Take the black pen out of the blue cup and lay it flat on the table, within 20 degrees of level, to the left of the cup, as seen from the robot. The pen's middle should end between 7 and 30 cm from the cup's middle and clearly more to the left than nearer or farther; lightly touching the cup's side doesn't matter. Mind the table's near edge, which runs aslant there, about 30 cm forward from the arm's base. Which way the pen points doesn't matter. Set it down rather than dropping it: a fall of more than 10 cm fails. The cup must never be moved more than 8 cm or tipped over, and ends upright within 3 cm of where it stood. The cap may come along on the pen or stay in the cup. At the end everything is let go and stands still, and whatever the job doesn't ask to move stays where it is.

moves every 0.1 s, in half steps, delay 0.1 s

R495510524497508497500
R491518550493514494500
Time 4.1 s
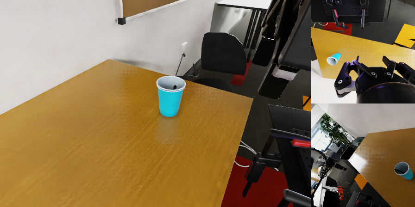C535 R536531309490599501468498405088e656430304

R481532588488526488500
R472544618484534483500
R464550635483538481500
R458554642482538479500
R454556643482538479460
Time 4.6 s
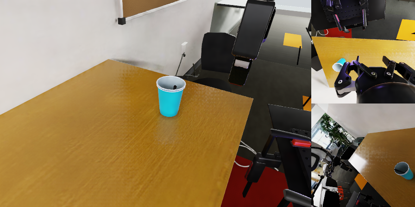C535 R534538327498600494448493415088e644427307

R454556643482538477460
R454558643482536477460
R458558642481536476460
R459556639481538476460
R458556637479538476465
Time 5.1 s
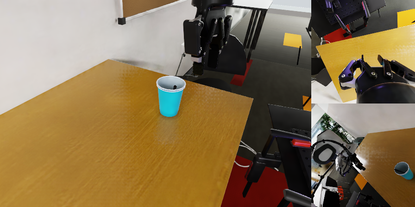C535 R529547351505599484430493429053e622426317

R457556634479540476474
R457556634477542477483
R456558632477542477493
R454558633477544477500
R455562634477544477500
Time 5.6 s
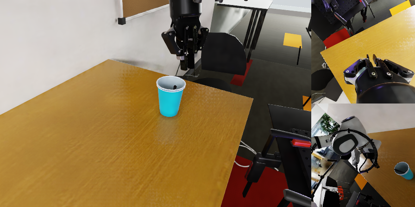C535 R524558378512595470412496452023e598435335

R454564633477542477500
R457562618480538478500
R460558604481534482500
R466548578485526485500
R471536556488522488500
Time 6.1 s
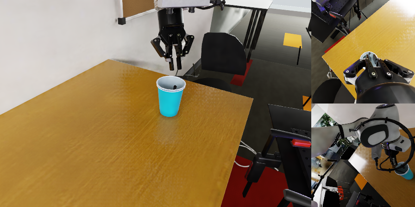C535 R519570398514589457404502473022e583450350

R477524534492516491500
R484514518493512494500
R488502507494508496500
R493494503495506498500
R496490502495506498500
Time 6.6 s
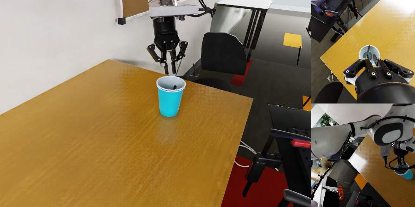C535 R517575403515588454403505478022e578458356

R496488502495506498500
R498490501496504500500
R498492501
R500494500
hold
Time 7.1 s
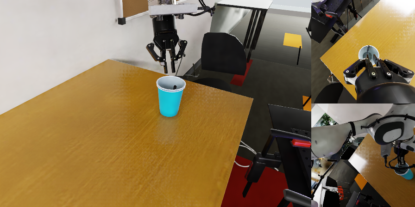C535 R516574403514587453402505479022e578458357

hold
hold
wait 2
R503516497
R505532491501498497500
R508548483
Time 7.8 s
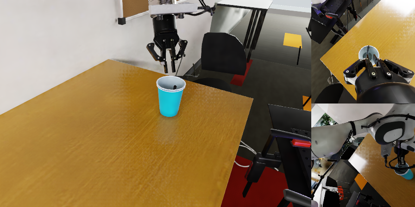C535 R517575402515586452402505480023e578459357

R510562476
R508564473504496498500
R507560471504496500500
R504548474505494502500
R503532481505496502500
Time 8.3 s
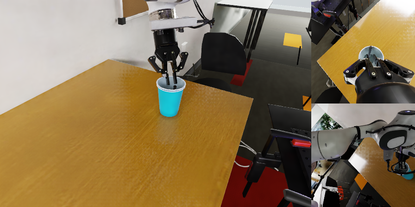C535 R518585399517585451403508479023e576462358

R505524485503496503500
R503522488504496505500
R503522488504496505500
R505524485504496505500
R503520486504496505500
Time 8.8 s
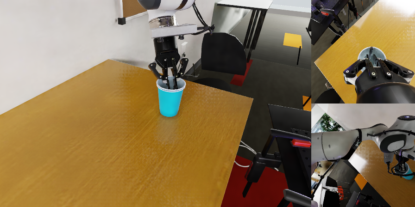C535 R519588397518585451403508479023e575463357

R503520486504496505500
R503522486504496505500
R501518487504496505500
R502514488504496505500
R501510491502496506500
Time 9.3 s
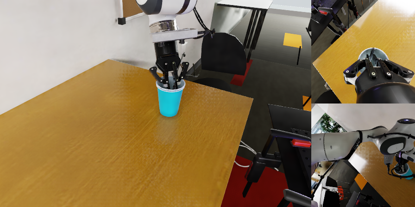C535 R520590396518586451403509479023e575463357

R499508494502496506500
R499508494502496506500
R499508494502496506500
R501506493502498506500
R501506493
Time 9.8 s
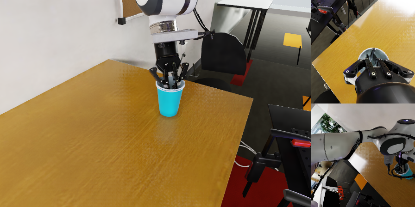C535 R519591396518586452403508478023e575463357

R501506493
R501506493503498501478
R501504493503498501478
R501504493503498501480
R502500495501498502490
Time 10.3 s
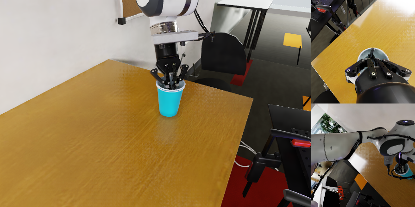C535 R519591395517586452403507478010e575462357

R503500497501498502491
R503500497500498500491
hold
hold
hold
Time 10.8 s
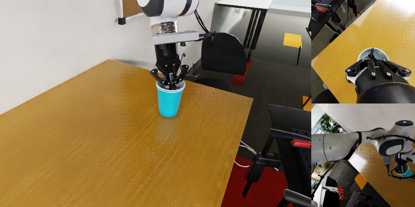C535 R519591395517587453403506477010e576461356

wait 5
R503480501497498499491
R503462503495496498491
R502428499
R500396500
R492372492507504501491
R490360481516512502491
R489366459527522502491
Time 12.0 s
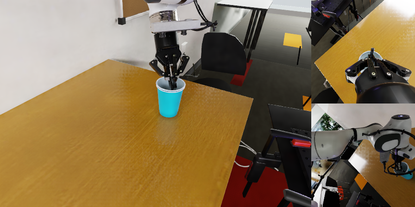C535 R518578393516587453403505477010e579455352

R491374443536528502491
R490396430545532503491
R490412421547534504491
R490436415548534501491
R489456413548536501491
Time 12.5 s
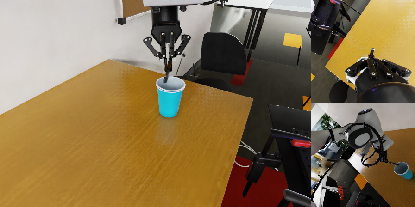C535 R512561380508596473400507495010e590439337

R485484419548536501491
R482504423546536502491
R489506453533528501491
R486522462530528500491
R480534474532528499491
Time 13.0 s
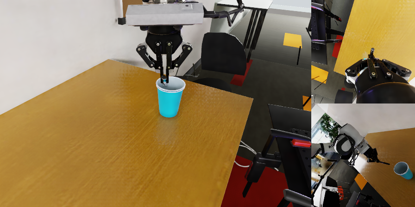C535 R509563364507600497401507513010e596433326

R480532483529526501491
R473550483529524501491
R471566488530526498491
R471574497532526497491
R469584504531526496491
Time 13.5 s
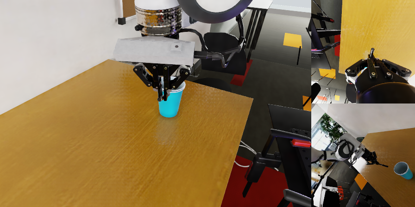C535 R508573358510599514404506528010e590435322

R468590511531526496491
R463592520533526495491
R461566525525520498491
R458568529527520497491
R459572531529520496491
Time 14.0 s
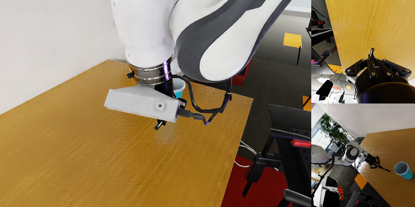C535 R508590355517595526408505540010e578443318

R459578532531522496491
R462564529526518495491
R465558530525516493491
R468548531524514494491
R468540533524514494491
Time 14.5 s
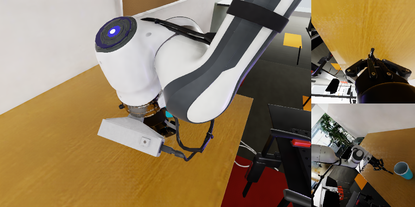C535 R507603356523591535413503548010e567453314

R469534530522512495491
R471528528520512496491
R472520527518510497491
R472512525516508497491
R473508524514508498491
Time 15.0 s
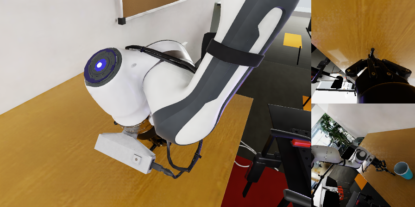C535 R506610357527588540415502553010e561461312

R475508524514508498491
R477510523514508496491
R477510523514506496491
R476506521513506499491
R477502518511504500491
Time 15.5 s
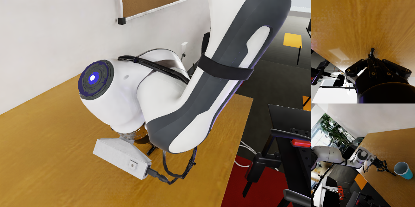C535 R506612358530586542416502555010e559464311

R477502518509504501491
R480502519507504501491
R480502519507504501491
R479502518507504501491
R483502516506502499491
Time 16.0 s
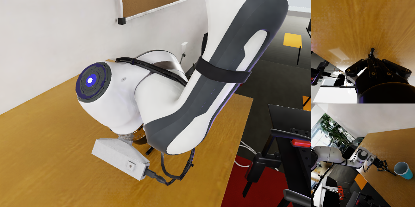C535 R504612359530585543417501556010e559465310

R487502510
R492502506
R495502504
hold
hold
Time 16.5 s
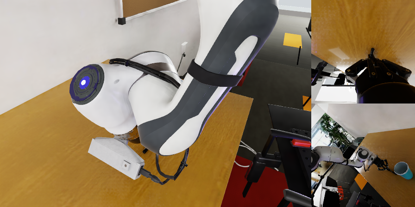C535 R503612360530584545417500556010e558466310

hold
hold
R500502500500500500536
R500500500500500500536
R500500500500500500535
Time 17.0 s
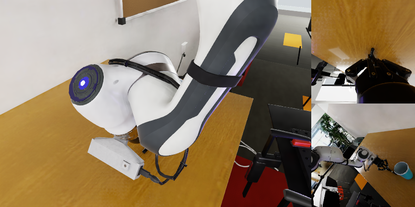C535 R503612361531584545417500556020e558467310

R500500500498500501525
R499480498498500501516
R498462496498500501508
R495426493
R495392487
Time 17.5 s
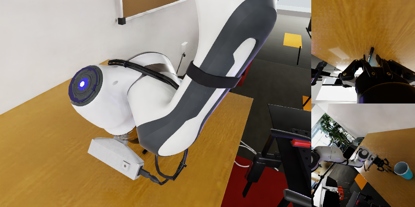C535 R502611361530584545417499556046e559465310

R494366481
R497354473
R502358469
R508366468
R516404476495498498500
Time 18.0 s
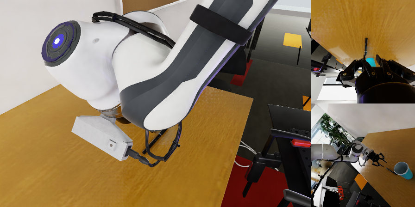C535 R497590358530583547418498557046e564457309

R521438482495498498500
R526468489494498496500
R527482493496498495500
R525484493496498495500
R521484493495498498500
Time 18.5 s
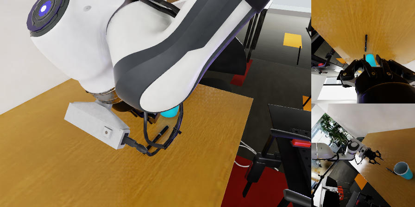C535 R498585357530583546418498557046e568452309

R517482493
R513484495
R507488495
R503496497
hold
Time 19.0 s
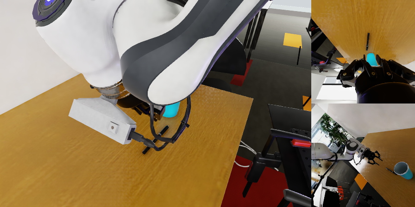C535 R500582356530584545417499556046e570450309

R499506498
R497506499
R496506500
R494504501
R494504501
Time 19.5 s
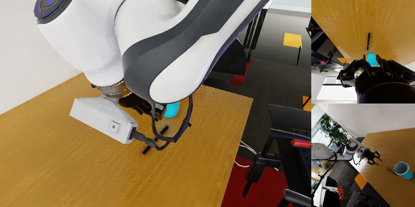C535 R500582356530584544418500557046e571449309

R494504502
R494504502
R494504502
R494504502
R494504502
R494504501
R494502501
R494502501
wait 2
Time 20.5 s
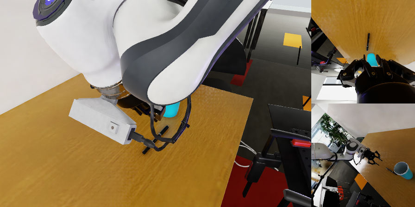C535 R500582356530584545418500557046e570450309

hold
hold
hold
hold
hold
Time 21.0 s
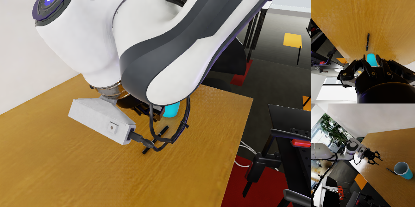C535 R500582356530584545418499557046e570450309

hold
hold
hold
hold
hold
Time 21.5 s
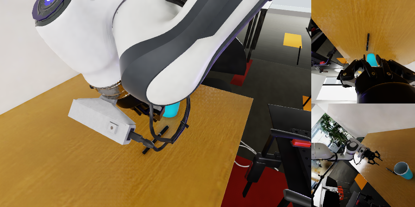C535 R500582356530584545418499557046e570450309

hold
hold
hold
hold
hold
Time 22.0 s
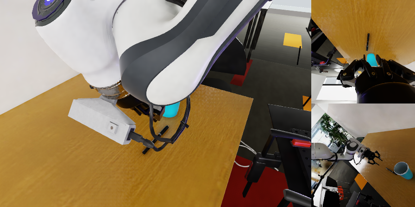C535 R500582356530584545418499557046e570450309

done
